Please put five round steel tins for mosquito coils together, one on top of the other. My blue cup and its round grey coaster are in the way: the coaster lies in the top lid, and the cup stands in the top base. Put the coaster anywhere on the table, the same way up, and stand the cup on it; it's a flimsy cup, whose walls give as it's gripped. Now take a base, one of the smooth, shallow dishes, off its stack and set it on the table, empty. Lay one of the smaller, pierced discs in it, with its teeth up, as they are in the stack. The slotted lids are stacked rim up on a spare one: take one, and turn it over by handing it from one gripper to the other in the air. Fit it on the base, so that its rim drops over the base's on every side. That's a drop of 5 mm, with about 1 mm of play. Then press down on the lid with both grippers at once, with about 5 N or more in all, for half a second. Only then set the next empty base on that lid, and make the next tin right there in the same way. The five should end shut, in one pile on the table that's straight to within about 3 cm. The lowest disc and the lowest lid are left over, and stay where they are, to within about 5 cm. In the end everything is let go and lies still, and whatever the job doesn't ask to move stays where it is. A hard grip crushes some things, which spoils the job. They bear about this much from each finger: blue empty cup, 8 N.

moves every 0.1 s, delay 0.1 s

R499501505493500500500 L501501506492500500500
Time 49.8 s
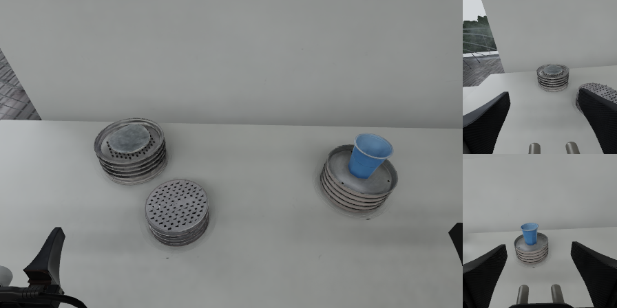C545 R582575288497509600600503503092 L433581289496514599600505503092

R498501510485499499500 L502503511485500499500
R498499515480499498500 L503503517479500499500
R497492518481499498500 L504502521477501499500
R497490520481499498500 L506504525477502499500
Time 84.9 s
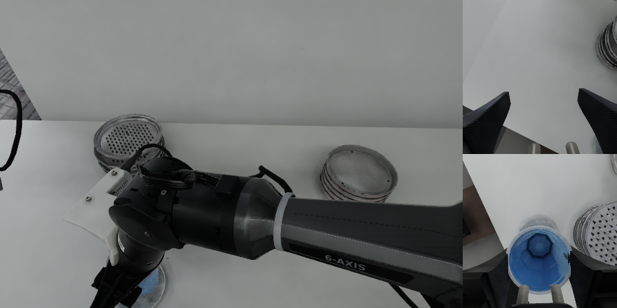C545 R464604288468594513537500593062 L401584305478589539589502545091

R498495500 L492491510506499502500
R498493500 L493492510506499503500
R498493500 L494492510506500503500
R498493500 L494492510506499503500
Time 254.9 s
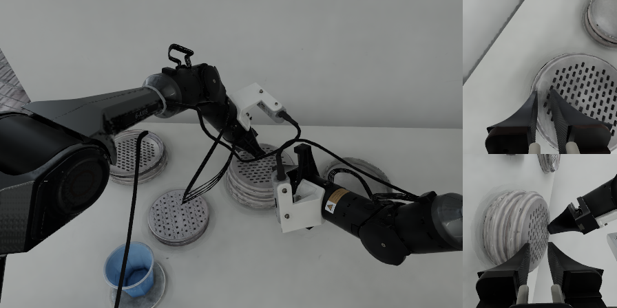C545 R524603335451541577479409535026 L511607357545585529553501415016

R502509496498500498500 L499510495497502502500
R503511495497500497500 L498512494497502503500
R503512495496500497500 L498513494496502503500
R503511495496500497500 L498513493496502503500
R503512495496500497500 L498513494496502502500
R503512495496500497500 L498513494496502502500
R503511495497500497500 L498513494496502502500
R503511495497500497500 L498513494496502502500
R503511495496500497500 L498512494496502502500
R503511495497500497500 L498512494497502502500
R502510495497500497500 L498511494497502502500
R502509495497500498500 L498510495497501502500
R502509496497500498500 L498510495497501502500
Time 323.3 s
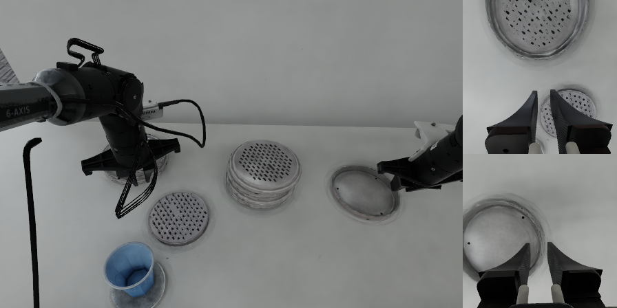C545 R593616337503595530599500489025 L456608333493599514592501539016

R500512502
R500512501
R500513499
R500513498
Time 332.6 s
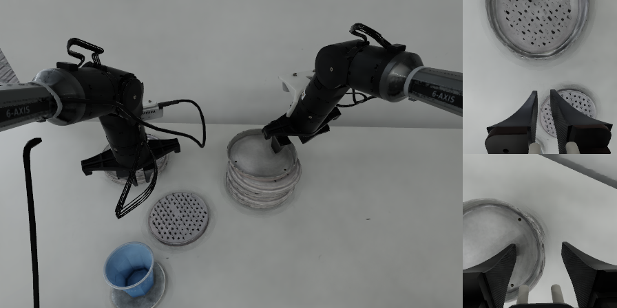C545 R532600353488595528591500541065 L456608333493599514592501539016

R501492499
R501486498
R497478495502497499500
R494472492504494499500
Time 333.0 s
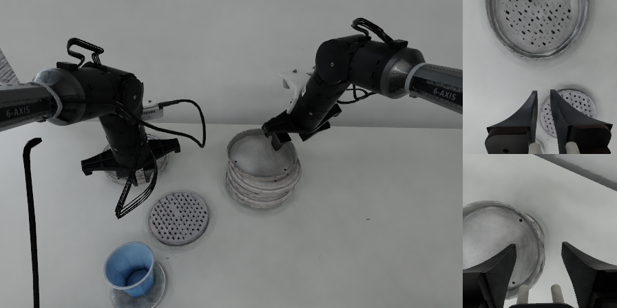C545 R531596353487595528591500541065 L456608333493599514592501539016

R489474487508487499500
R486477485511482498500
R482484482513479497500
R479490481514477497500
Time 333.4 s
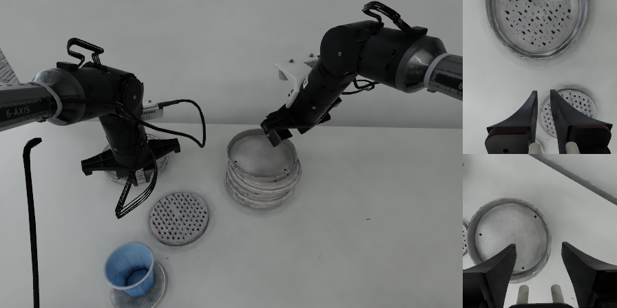C545 R526590347482593534582495557065 L456608333493599514592501539016

R478492482514477497500
R478493484515477497500
R480494487516478497500
R482495488517478497500
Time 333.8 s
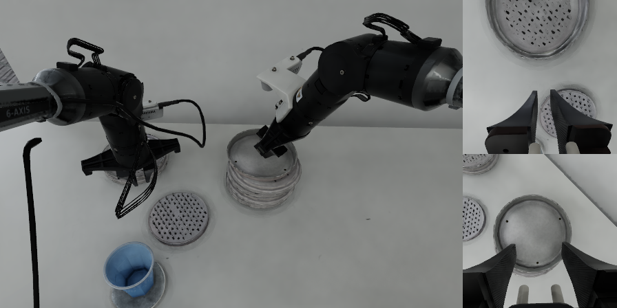C545 R519588340475588540564484575065 L456608333493599514592501539016

R482495489518478497500
R482495489518478497500
R480495489518479497500
R479496489518479497500
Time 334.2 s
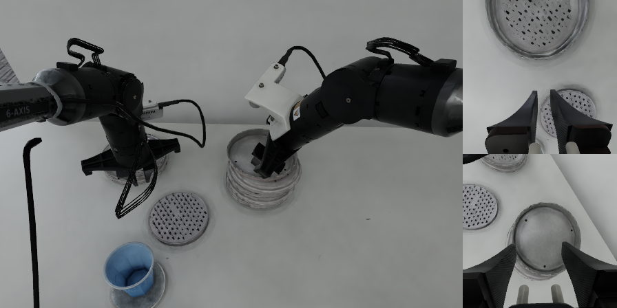C545 R514588334468583546544470584065 L456608333493599514592501539016

R478496488519479497500
R478496487519479498500
R477497487519479498500
R477497487519479498500
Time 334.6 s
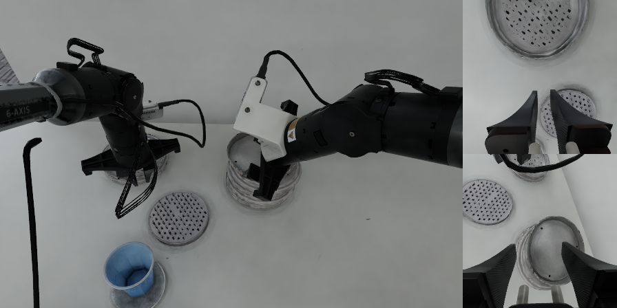C545 R509588329460577550525456587065 L456608333493599514592501539016

R476499487519479498500
R476501487520480498500
R476503487520480498500
R476504487519481498500
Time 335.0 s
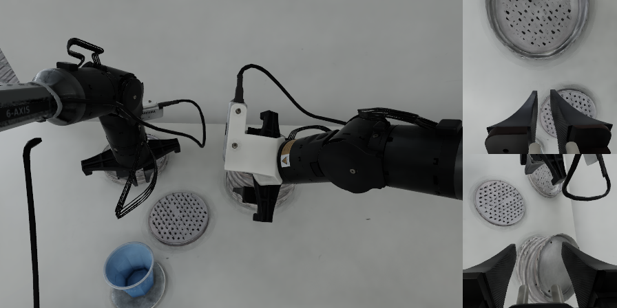C545 R503590323452570552503442581065 L456608333493599514592501539016

R477506488520480497500
R478507488521481497500
R478511488521481497500
R478515488521481496500
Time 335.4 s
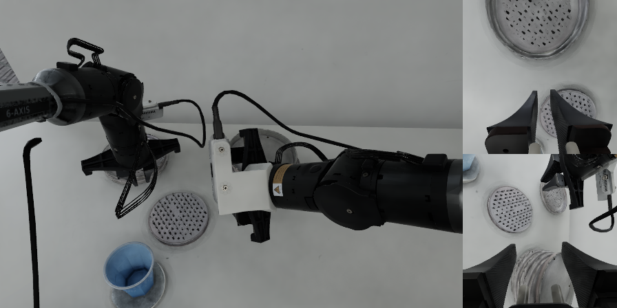C545 R497593318443563553481428567065 L456608333493599514592501539016

R480518490519483496500
R482517492517486498500
R484513494514488499500
R487510496513490499500
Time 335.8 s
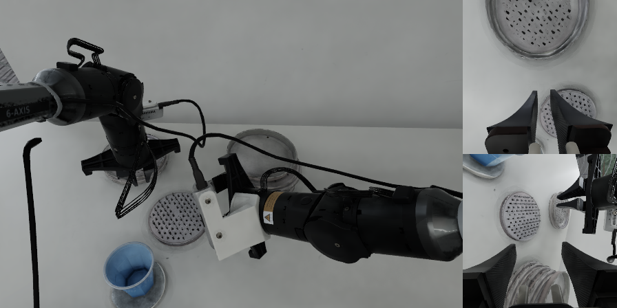C545 R492600313438559551465421550065 L456608333493599514592501539016

R489508498511492500500
R490506498509493501500
R491506499508495501500
R492505499508495501500
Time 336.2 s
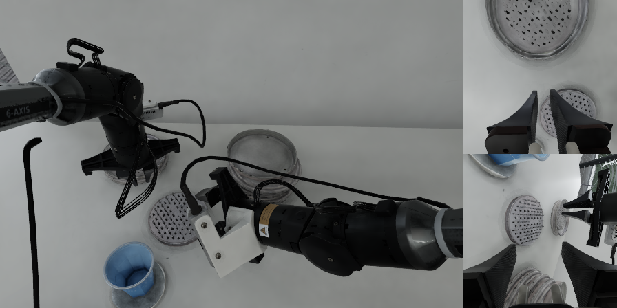C545 R491603312436557551459418541065 L456608333493599514592501539016

R492505499508495501500
R492505499507495502500
R493502500505497502500
R495500501504498503500
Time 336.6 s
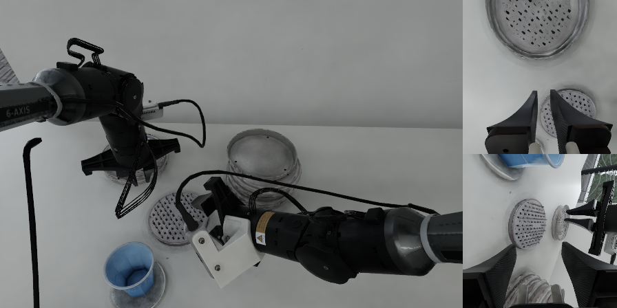C545 R489605311434557550456418535065 L456608333493599514592501539016

R496498501504499503500
R496497502503499504500
R496498502503499503500
R496498502502500503500
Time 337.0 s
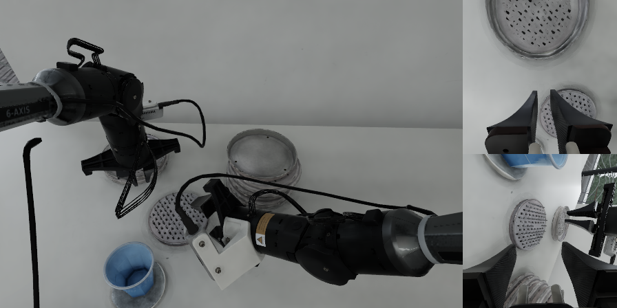C545 R489605311434556550455417533065 L456608333493599514592501539016

R496498501502500503500
R498498501
R499498501
hold
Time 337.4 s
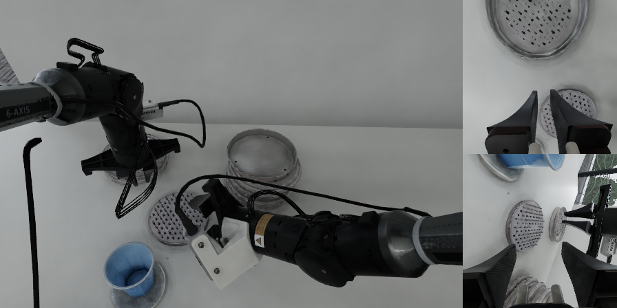C545 R488605311432553551457415532065 L456608333493599514592501539016

hold
hold
R496511503 L499515499
R491522506 L499530499
R489525507 L499537499
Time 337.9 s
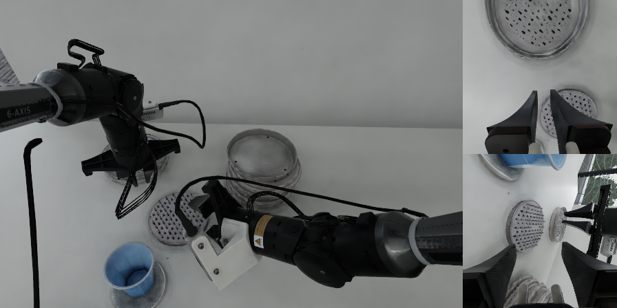C545 R488609312433554551456416532065 L456611332493599513592501539016

R491519506 L500533500
R494512504 L500526501
R495504503 L500515501
R496498503 L500508501
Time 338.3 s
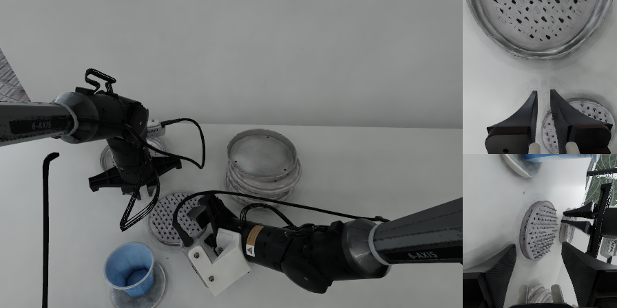C545 R486615312433554551456416532065 L455620332493599513592501539016

R497497502 L505503497
R498497502 L510502493
R498497502 L514502490
R498497501 L516501489
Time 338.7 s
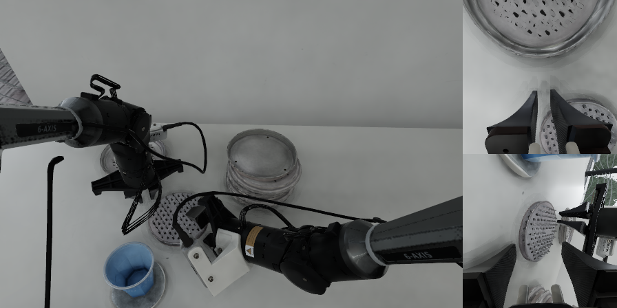C545 R486615313433554551457416532065 L457621330493599512592502539016

R498498501 L511499493
R499498501 L510498494
R499498501 L509498494
L510498493
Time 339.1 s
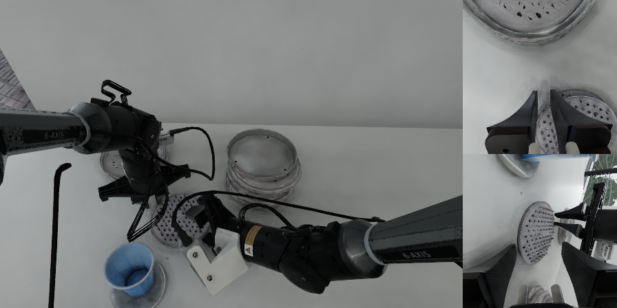C545 R486615313432553551457415532065 L460621328493599512592502539016

L508498495
L507499495
L507499495
L508499494
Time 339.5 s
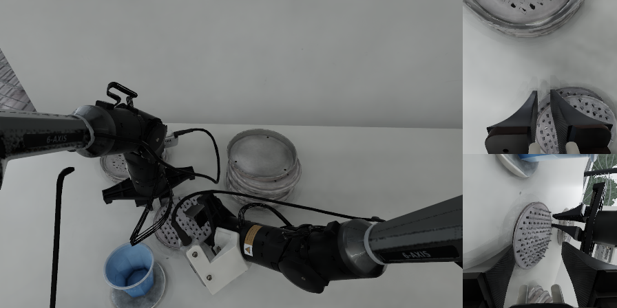C545 R485615313432553551457415531065 L462621327493599513592502540016

L509500493
L507500494
L504500496
L503500497
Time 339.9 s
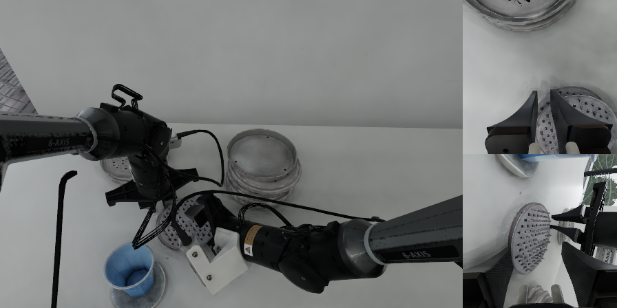C545 R485615313432553551457415531065 L464621326492599513592502540016

L503500497
L503500497
L503500497
L502500498
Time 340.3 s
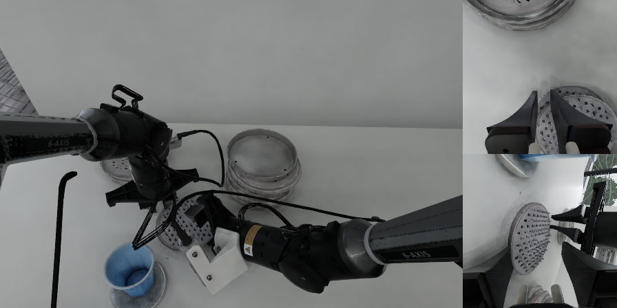C545 R486615313433553551457415532065 L464621325493599514592502539016

hold
hold
hold
R502494498500500500460 L497489502
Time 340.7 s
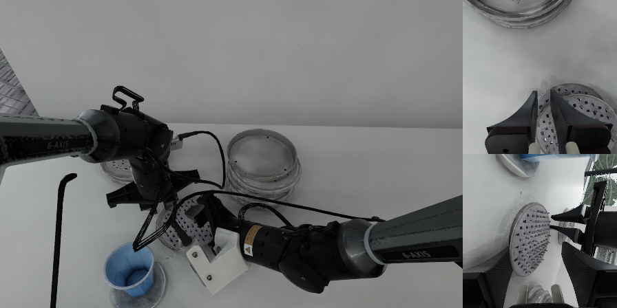C545 R486615313433553551457415532065 L464621325493599514592501539016

R504487497500500500460 L493478504
R506484496500500500460 L484470510500501499500
R507486495500500500467 L477466516500502500500
R508491494499500499480 L475469517500503500500
